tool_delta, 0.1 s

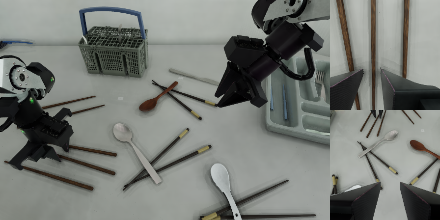R 124 319 347, -53 85 2, 3 0 100, 33. L -264 453 289, 9 100 -3, -33 0 -94, 26. Camera 467, 0 72 70, 100 0 0

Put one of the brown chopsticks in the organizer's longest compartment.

R500500500500500500499 L500500500500500500474
